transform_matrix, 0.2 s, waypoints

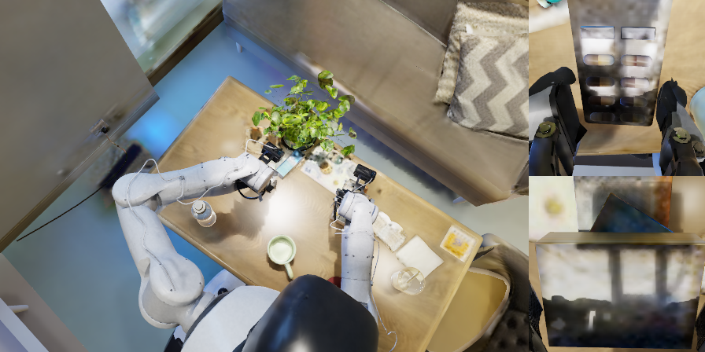R 545 -14 87, 40 5 -91, 13 -99 0, 119. L 389 279 157, 15 -1 -99, -3 -100 1, 58. Camera 146 95 1377, 21 15 -97, 56 -83 0
right matrix: 0.907 0.134 0.400 0.545 0.123 -0.991 0.053 -0.014 0.403 0.001 -0.915 0.087; gripper: 0.119
left matrix: 0.988 -0.032 0.151 0.389 -0.031 -0.999 -0.010 0.279 0.151 0.005 -0.988 0.157; gripper: 0.058

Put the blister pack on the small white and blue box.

right matrix: 0.907 0.135 0.399 0.544 0.124 -0.991 0.055 -0.015 0.403 0.000 -0.915 0.105; gripper: 0.120
left matrix: 0.987 -0.061 0.151 0.396 -0.059 -0.998 -0.014 0.265 0.152 0.005 -0.988 0.161; gripper: 0.053
